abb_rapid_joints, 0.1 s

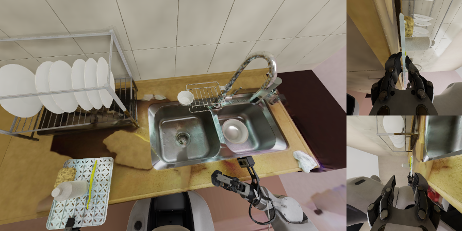R joints -122 -60 95 -98 31 -32 66, 213 -167 105, 44 90 3, 1 3 -100, 47. L joints 129 -99 -127 -70 -47 -57 -73, 77 383 39, 100 3 2, -2 -1 100, 6. Camera 235 13 637, 41 -4 -91, -3 -100 3
T_ROB_R: MoveAbsJ [-121.6,-60.3,95.2,-97.6,30.9,-31.6,65.5], vmax, fine, tool0;
T_ROB_R: g_MoveTo 46.7;
T_ROB_L: MoveAbsJ [128.9,-99.4,-127.5,-69.6,-47.1,-57.4,-72.8], vmax, fine, tool0;
T_ROB_L: g_MoveTo 6.4;

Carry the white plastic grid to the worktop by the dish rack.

T_ROB_R: g_MoveTo 48.1;
T_ROB_L: MoveAbsJ [125.5,-100.0,-131.1,-64.7,-47.5,-57.4,-73.7], vmax, fine, tool0;
T_ROB_L: g_MoveTo 0.0;
